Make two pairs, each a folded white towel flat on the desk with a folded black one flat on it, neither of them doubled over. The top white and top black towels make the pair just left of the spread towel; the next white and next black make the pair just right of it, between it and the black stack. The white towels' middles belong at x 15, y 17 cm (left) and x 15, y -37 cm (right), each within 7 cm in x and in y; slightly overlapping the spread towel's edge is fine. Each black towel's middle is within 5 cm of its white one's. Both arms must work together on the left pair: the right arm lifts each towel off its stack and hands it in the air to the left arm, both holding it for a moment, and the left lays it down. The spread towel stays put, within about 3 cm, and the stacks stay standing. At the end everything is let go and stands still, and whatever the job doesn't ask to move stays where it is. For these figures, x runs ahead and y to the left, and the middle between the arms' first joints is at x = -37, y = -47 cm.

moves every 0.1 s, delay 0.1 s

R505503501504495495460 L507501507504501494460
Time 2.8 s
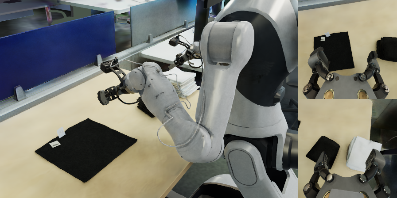C529 R529639594429560536544499590121e638631540 L459632497441557557570500572120e534618395

R510505501507490491460 L514502514508502488460
R513506503509488489460 L516501517510503486460
R513506503509488489460 L515500517510503486461
R514507503509488488468 L515501517510502485473
R514507503509488488482 L515501517510502485487
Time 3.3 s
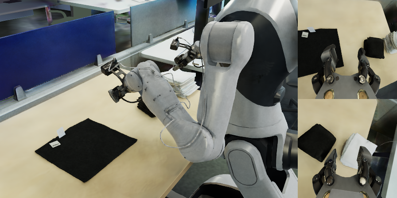C529 R534642595433567531525481595058e643628547 L467633504457559568570475566058e536620399

R513506503509488489495 L515501517511503486500
R512506502509488489500 L514501516511503486500
R513507502509488488500e513484525 L514502516510502485500
R513507501509487488500e513482526 L515502516509502485500
R513506503509487488500 L516501517510503486500
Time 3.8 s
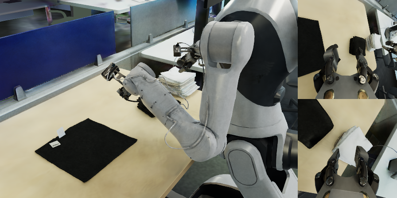C529 R540646596441576529499464593047e649622557 L475634512476554581563445555051e540624405

R512506502509488489500 L515502517510503486500
R512506503509488489500 L515503517510502485500
R513506503509488488500e508481522 L515502517510502485500
R512506503509488488500e508479523 L516501517510503485500
R512506503509487488500 L516502517510503485500
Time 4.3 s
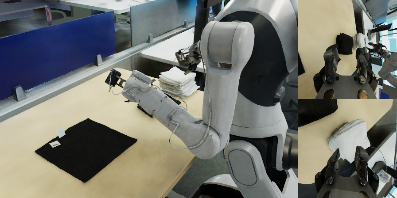C529 R547649597451582529471453583047e653614567 L484634521494543590547422540051e544626412

R513506503509487489500 L515502517510502485500
R513506504509488489500 L516502517510502485500
R512508502509489489500 L516502517510503485500
R510509502508489490500e502482516 L516502517510503485500
R506512502505492493500e502484514 L514502516509503487500
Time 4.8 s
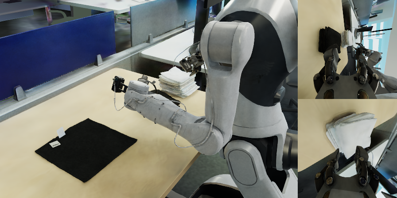C529 R553653598461586533445450567047e655607573 L493635530508525597526406522051e548628420

R503514504504496496500 L512502514508502489500
R501514502502498498500 L510501511506502491500
R501508500 L506501507503501494500
R500503499 L504500506503501496500
Re500493506 L505500506503501495500
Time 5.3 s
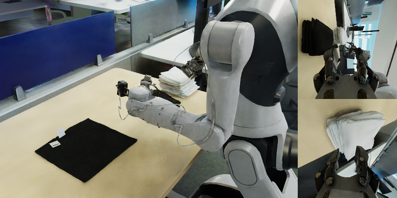C529 R554658599464587535438450561047e655604576 L497636535514513598511401511051e551629425

Re500492507 L506501506503501495500
L505500506503501496500
L505500505503501496500
L505500505503501496500
L504500505503501496500
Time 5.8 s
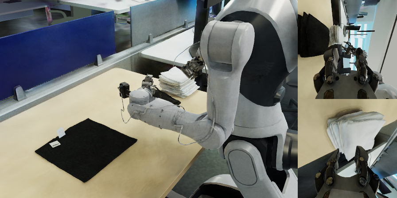C529 R554659599464587535438450560047e655602578 L500636537516506598503400506051e552629427

L502500503
hold
hold
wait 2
R501502502500499500500
R501505503500498500500
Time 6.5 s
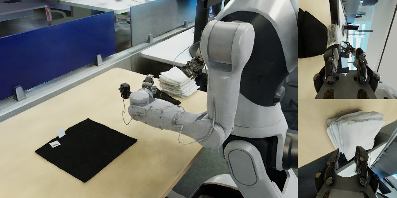C529 R554659599464587534438450560047e655602578 L501636538517504598501400504051e552629428

R503506503
R503506502500498499500
R502507502
R502506503
R502507501
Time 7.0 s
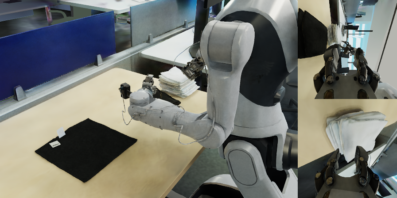C529 R554661601463587533436450559047e656601578 L501636538517504598501400504051e552629429

R502507500500499499500
R502507499e501497502
R501507499
R500507501
R500506501
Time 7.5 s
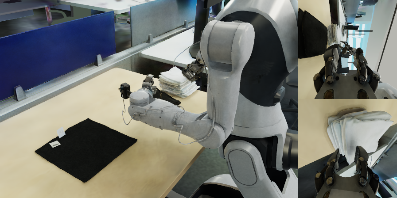C529 R555664601463587533435451558047e656600579 L501636538517504598501400504051e552629429

R500506499
R500506499
R500507499
R500500500
R500500500
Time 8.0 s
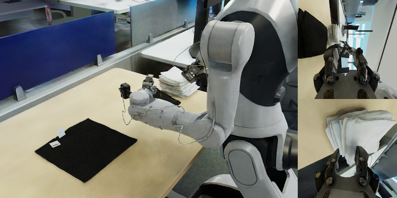C529 R555666601463587534436450558047e656601578 L501636538517504598501400504051e552629429

hold
hold
R509502492
R517503484
R511500490504499504500
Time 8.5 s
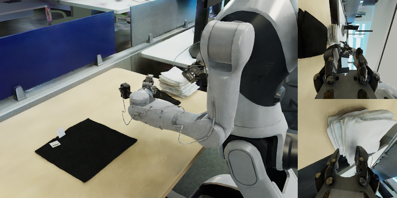C529 R556666600463587534436450558047e657600578 L501636538517504598501400504051e552629429

R500497500508499509500
R495495505510500510500
R495495505509500509500
R497498501505499505460
R501501498501499501460
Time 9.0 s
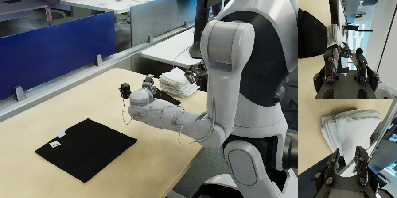C529 R555663601451575545445434550041e662596577 L501636538517504598501400504051e552629429

R501501498500500500466
R500500499500500500485
R500500499500500500489
R500500499500500500489
R500500499500500500489
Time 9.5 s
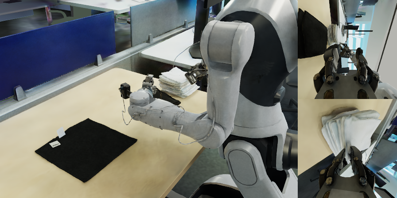C529 R555663601450574545445433550012e662595577 L501636538517504598501400504051e552629429

R500494499
R499488499
R495467500500492500490
R491449501500484500490
R485439504502481501490
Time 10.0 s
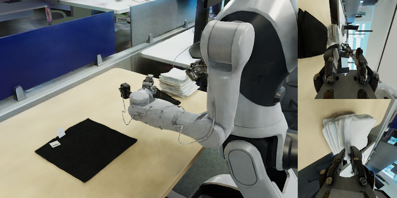C529 R554655599447575540441434547012e662589580 L501636538517504598501400504051e552629429

R482441502502480500490
R488464502502488500490
R498486505504496499490
hold
hold
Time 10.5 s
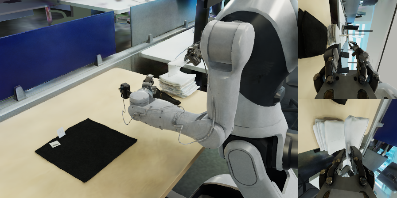C529 R549638600440574529433433533012e659559590 L501636538517504598501400504051e552629429

hold
hold
hold
hold
hold
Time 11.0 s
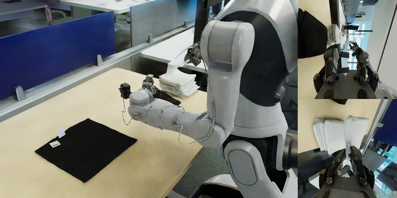C529 R549637600440574529433433533012e659561590 L501636538517504598501400504051e552629429

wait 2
R491501491500498500490e514569486
R483501482500497500490e510597480
R473497476498498503490e495584482
R471494476499496503490
R473495478500495502490
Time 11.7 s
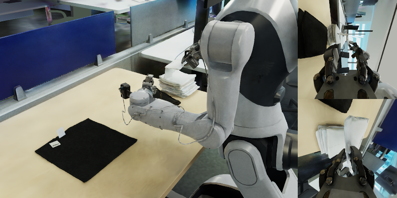C529 R543638593440575527431434529012e659586584 L501636538517504598501400504051e552629429

R476498478500496501490
R476499478499496501490
R476499477499496501490e476515503
R477499478500496501490e475509505
R478499478501495500490
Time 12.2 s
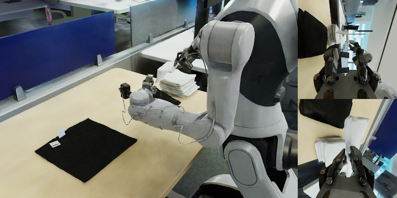C529 R532638582437575522430433525012e648600583 L501636538517504598501400504051e552629429

R477500478500495500490
R476500478500496501490
R477500478500496501490e473504505
R478500477499496500490e472498508
R480499481501496500490
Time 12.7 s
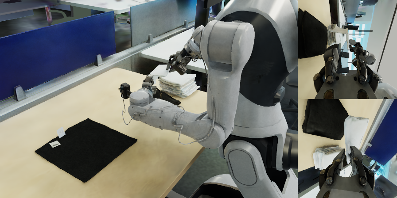C529 R521638571435575516428433519012e636605583 L501636538517504598501400504051e552629429

R482499483501496500490
R486500486500497500490e481497504
R491500493e488491508
R493500495
R493501495501499500490
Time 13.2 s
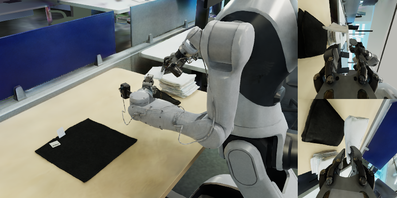C529 R514638564435574514427433516012e627605585 L501636538517504598501400504051e552629429

R493500492500498500490e490494505
R494500494e491491507
R495500497
R495500497500499500490
R494500495
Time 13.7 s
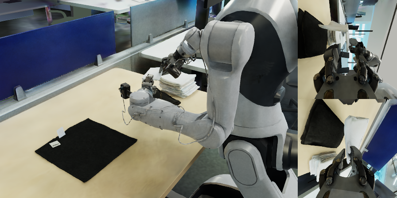C529 R512638561434574513427433514012e623603587 L501636538517504598501400504051e552629429

R495500495e492493504
R497501497e494493505
hold
R500501502
hold
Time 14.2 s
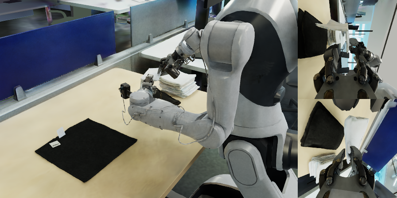C529 R510638559434574512427433514012e621601588 L501636538517504598501400504051e552629429

hold
L502501510
L503501518
L504500516
Re498492505 L503500513499500501500
Re498491506 L502502512
L503501512
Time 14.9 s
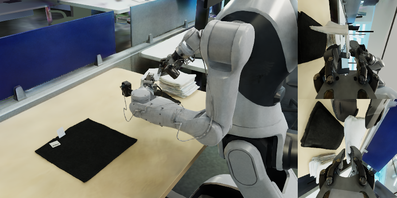C529 R510638560434574512427433514012e621600588 L502636544517504598501400504051e551629432

L502501510
L502500508
L501500505
L500501502500500500460
Re499494504 L500501501500500500460
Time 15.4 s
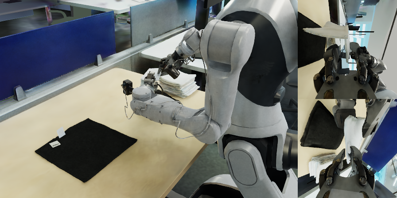C529 R510638560434574512427433514012e621599589 L502637548517505598501400504045e551628435

Re499494503 L500500501500500500461
L500498501500500500481
L500498501500500500486
L500498500501500500486
L500498500501500500486
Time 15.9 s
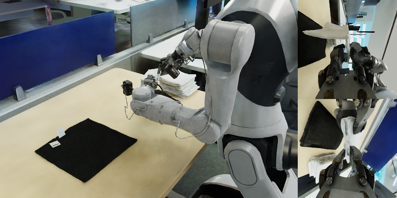C529 R510638560434574512427433514012e620598590 L502638548517505598501400505015e551628435

hold
hold
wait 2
R502499500500499499535
R503498499500499499535
R503495499500500500527 L500501500499500501493
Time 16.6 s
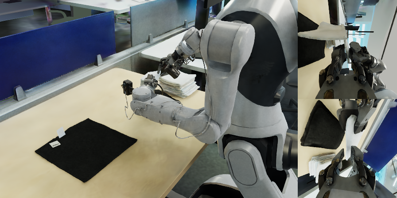C529 R511638560435575512426434513028e620598590 L503636548517504598501400504007e551628435

R503493499500500501508 L500503499499500501495
R501494499 L500503500499500500495
R499495500 L500503500499500500495
R498496500 L500502500
R498496500
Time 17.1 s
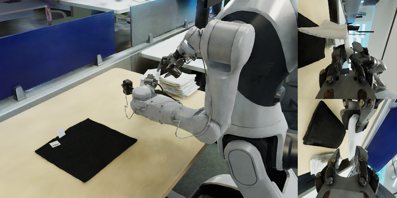C529 R512637559435575511426434513045e621597590 L502636548517504598501400504006e551628435

R498497500
R498497500
R499497500
R499498500
hold
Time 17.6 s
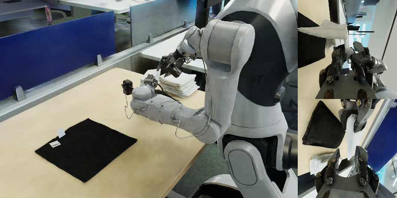C529 R512637559435575512426434513045e621597590 L503637548517505598501400505006e550628435

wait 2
L492503497500498500495e500500499
L471510488499492500495e497500497
L442519473497485500495e492500494
L415526456496478500495e488500492
L395529437496472500495e485499491
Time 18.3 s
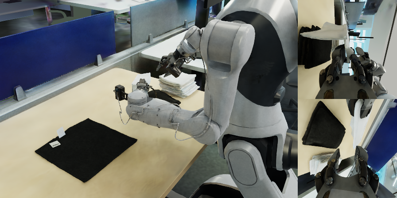C529 R512636559434575511427433513045e621597590 L487642541503507600501400507006e549628433

L383529415496467500495e483499489
L379526394497463500495e481498487
L383521375498461501495e480497486
L433511420499477501495e488498491
L441507413500476501495e488497491
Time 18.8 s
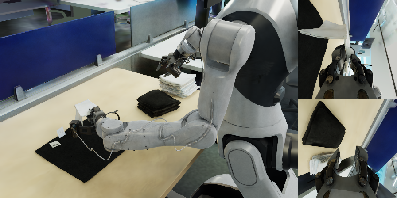C529 R512636559434575511427433513045e621597590 L433654495448512584496401512006e540628427

L432505383502468502495e486496490
L451504406501476501495e489497491
L464501411502478501495e490497492
L464500392503472502495e488496491
L465498370503468502495e486495488
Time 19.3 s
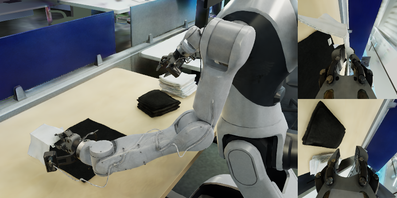C529 R512636559434575511427433513045e621597590 L408655448417509554495400508006e535626423

L481498394504474502495e489496491
L490499422504481502495e492497493
L496500454503489501495e495498496
L499500482501495501495e498499499
L500500496
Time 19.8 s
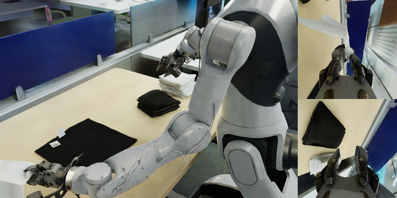C529 R512636559434575511427433513045e621597590 L400654408403504523496400502006e530625419

hold
L501502501
hold
hold
hold
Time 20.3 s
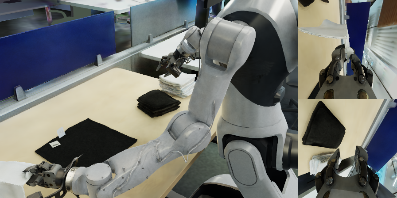C529 R512636559434575511427433513045e621598590 L400654407403504522496400502006e530624419

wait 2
R504510496499507498500 L501511504
R507520492498513497500 L502522507500500499495
R510528484496514495500 L503526513
R511529484497515494500 L504521516500501498495
R510528485497515495500 L505514522500501497495
R510529483496514495500 L506511526
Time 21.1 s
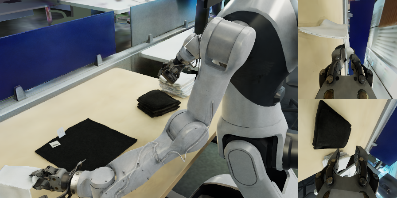C529 R515645557443578525429438533045e615604585 L402663412403505522495400501006e529624421

R510529486497514495500 L507512529499500495495
R510528485497515495500e468482506 L507514528499500493495
R511528485497515495500e452454521 L506512525498501492495
R507521495501513495500 L505515523497500491495
R505520496501512496500 L505517521497500489495
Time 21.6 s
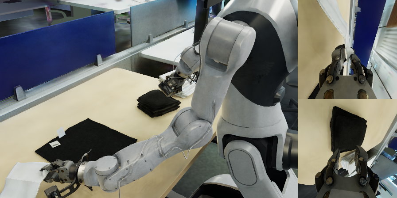C529 R521660550458585533438447557045e602601584 L404671426404517522483401503006e534626428

R505522494500511496500 L506520522497501487495
R504525496500508497500 L503511512496500486537
R502527498500505498500e485498492 L501504504496500484537
R502518498499502498500e488493496 L502497498496500485529
R501506499 L504496498496500485509
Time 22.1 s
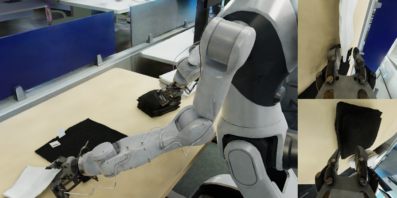C529 R522671548468587538445450567045e589594582 L407679432413544520457410509037e537627431

R499499500 L506497498496500485500
L508497497496501485500
R501501498e488485500 L509489496496501487509
R501501498e486481500 L510483496496500489509
R498498502 L508480497498500494506
